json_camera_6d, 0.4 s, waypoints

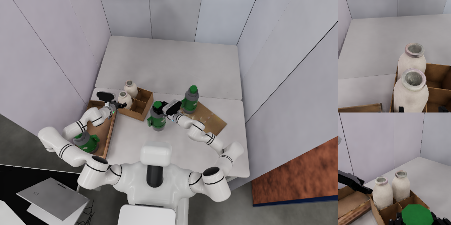R -69 -42 1169, -61 -37 70, 74 -57 34, 46. L -318 -61 1280, 12 -27 96, 98 19 -7, 63. Camera 1354, 2 -46 -89
{"right": {"position": [-0.069, -0.042, 1.169], "rotation": [-0.276, -0.729, -0.626, 0.744, -0.574, 0.342], "gripper": 0.046}, "left": {"position": [-0.318, -0.061, 1.280], "rotation": [0.163, -0.945, -0.284, 0.979, 0.189, -0.069], "gripper": 0.063}}

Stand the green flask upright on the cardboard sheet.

{"right": {"position": [-0.020, -0.067, 1.145], "rotation": [-0.250, -0.745, -0.618, 0.795, -0.523, 0.308], "gripper": 0.001}, "left": {"position": [-0.318, -0.061, 1.280], "rotation": [0.161, -0.945, -0.283, 0.980, 0.188, -0.069], "gripper": 0.063}}
